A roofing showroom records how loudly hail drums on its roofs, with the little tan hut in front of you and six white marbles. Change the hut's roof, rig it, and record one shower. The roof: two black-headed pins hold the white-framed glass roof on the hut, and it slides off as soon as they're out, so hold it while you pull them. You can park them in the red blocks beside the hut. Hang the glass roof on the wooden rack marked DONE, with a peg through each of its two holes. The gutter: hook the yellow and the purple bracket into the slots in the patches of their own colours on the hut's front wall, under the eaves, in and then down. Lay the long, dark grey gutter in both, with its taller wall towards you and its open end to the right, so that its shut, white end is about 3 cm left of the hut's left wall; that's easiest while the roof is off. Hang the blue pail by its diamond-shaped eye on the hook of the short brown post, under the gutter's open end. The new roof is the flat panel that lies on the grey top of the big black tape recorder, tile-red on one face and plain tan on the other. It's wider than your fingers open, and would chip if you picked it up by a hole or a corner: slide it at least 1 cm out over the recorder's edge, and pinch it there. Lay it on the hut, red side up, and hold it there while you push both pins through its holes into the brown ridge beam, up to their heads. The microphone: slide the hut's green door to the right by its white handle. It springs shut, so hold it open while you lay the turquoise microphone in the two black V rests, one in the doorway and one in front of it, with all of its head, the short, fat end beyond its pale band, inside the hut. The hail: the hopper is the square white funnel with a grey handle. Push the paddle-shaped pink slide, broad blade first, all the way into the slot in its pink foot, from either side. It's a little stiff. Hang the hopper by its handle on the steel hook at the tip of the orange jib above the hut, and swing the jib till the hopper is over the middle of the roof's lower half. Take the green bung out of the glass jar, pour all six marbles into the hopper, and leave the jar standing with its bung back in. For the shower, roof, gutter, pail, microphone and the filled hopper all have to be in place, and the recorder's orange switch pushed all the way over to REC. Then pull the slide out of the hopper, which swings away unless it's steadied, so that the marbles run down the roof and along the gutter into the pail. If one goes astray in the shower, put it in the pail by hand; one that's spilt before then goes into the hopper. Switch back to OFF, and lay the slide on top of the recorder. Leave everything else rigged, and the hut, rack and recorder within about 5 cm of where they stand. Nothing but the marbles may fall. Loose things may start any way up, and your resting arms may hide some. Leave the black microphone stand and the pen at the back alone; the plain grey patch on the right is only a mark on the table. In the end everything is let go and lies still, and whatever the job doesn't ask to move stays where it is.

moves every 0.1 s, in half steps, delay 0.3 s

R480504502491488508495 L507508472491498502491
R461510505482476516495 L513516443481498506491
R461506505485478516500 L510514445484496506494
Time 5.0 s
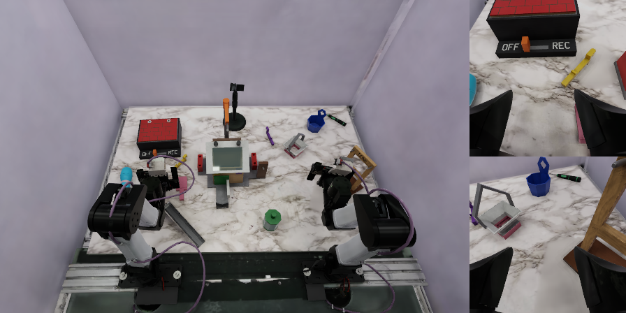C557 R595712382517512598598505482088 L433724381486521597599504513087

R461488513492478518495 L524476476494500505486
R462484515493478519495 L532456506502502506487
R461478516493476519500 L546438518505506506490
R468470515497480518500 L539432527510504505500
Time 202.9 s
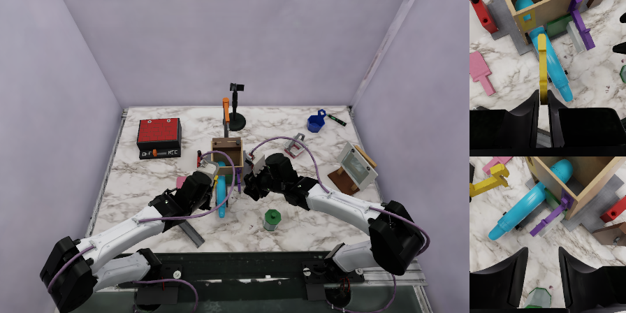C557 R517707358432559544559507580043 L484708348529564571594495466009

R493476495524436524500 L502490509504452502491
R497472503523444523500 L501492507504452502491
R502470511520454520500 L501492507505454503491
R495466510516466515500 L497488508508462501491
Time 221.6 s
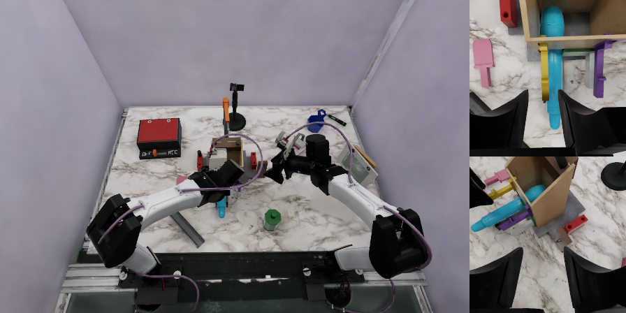C557 R535695372420542544549502587058 L488711359494571570600504505041

R561478585497544503508 L507492483506532498500
R557482583498542504506 L509508486506536498500
R564480590500546503505 L510514484504542496500
R565476592503548503500 L512510484506546495500
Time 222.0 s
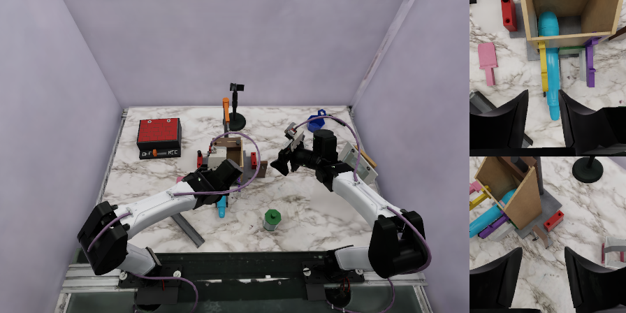C557 R543692380430542557564502577062 L489704357500568573600501499041

R560474586503544503500 L512504487507542493500
R565476589503546503500 L514502485509544492500
R569480591503548503500 L516500485509546492500
R564482585503544503500 L514504485507542493500
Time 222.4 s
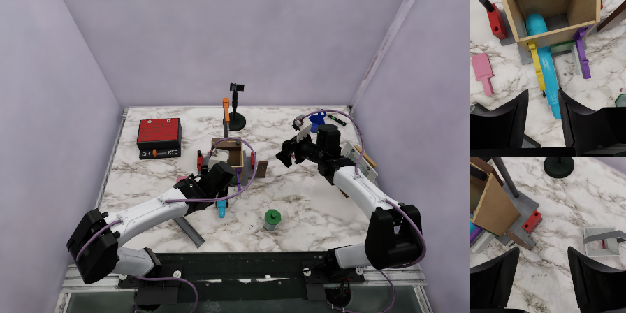C557 R551692390442544569577503563069 L490705356513566574598500482041

R570484588503546503507 L515502484506544492500
R571484589503548503507 L518502481508546491500
R566482583504544504505 L515504481506542492500
R568486586504548504500 L518504478509544492500
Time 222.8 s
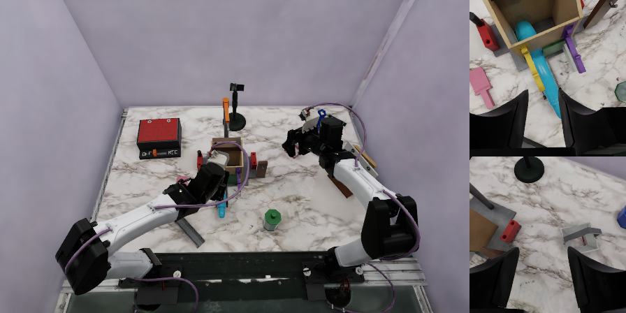C557 R559691399456545578588503548070 L491704355528561574594498465041

R572488588503550503500 L520502477508548491500
R566488581503546503500 L518504478508544491500
R573494582501548501507 L517500477508546491500
R580504579499552501507 L522498473509550489500
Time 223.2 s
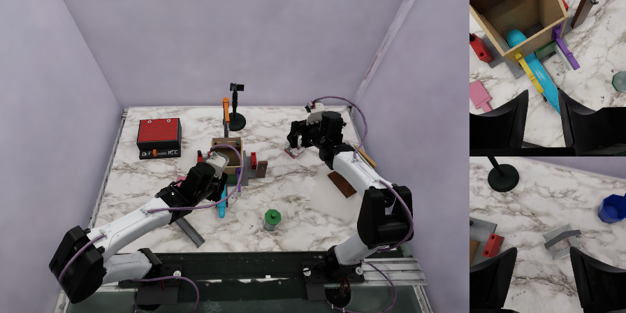C557 R566692408471546584595504531076 L491703355542557571587497451041

R569504569499546501506 L520500474508544491500
R574514568496550501505 L520500472509546489500
R577522566493552501500 L522500470509550489500
R569518560494546502500 L519502470508544491500
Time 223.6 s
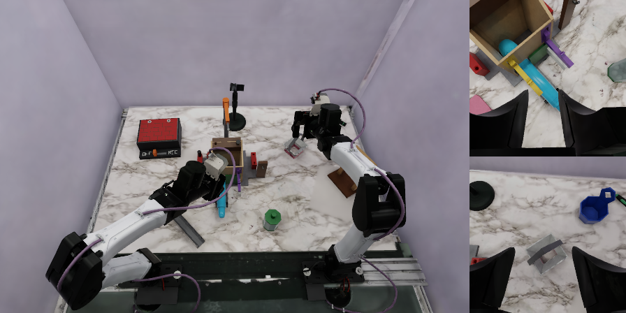C557 R574692419487546588599503513082 L491702355555552565577497437041

R576524561494550502500 L519504470508548491500
R580530560493552501500 L522506467506552489500
R569522554496546501500 L518510469505546490500
R572530557494550500500 L515500481506540492500
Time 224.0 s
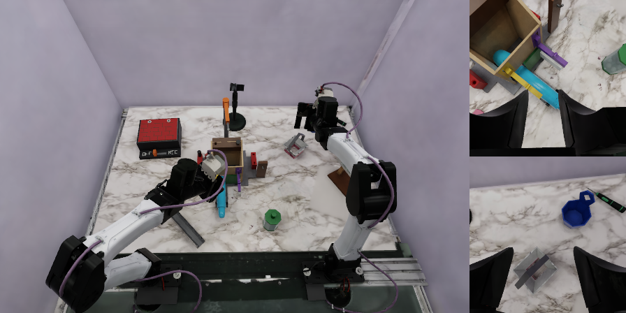C557 R581695428504548588600503494086 L492701355566547558566498425041

R575538554494554500500 L513490491508534491500
R566528548496546498500 L510490494506528492500
R571542547494550500500 L512488492503522492500
R574552541493554498500 L518486487503518492500
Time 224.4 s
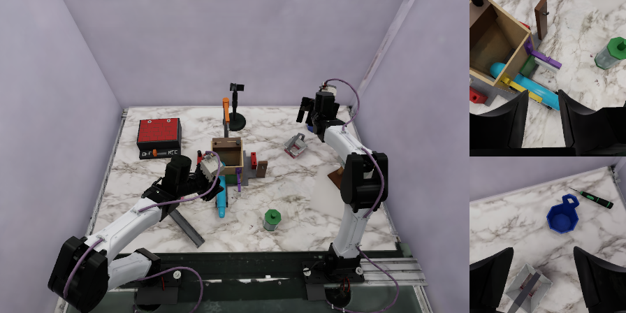C557 R588698436520549585597503476086 L493699355576542549554500416041

R567540540496548498500 L519488486502516493500
R562552534496548498500 L515492487500512494500
R555554523494544500500 L515494487499512496500
R554548527499542499500 L513496488499510496500
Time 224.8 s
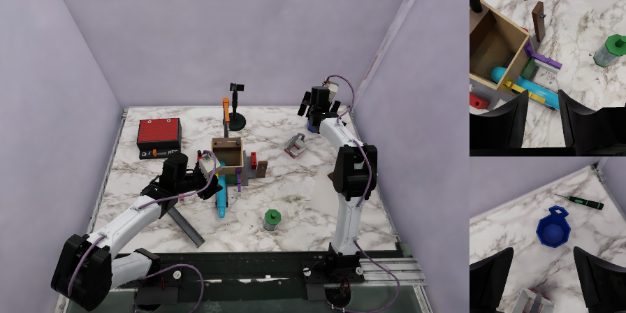C557 R594702445535550579591502458086 L492699356579540546550501413041

R547542520499536499500 L512496487499510496500
R538542509497528497500 L514498485499510496500
R531538508497522497500 L514498485499510496500
R525532507497518497500 L512498487499510496500
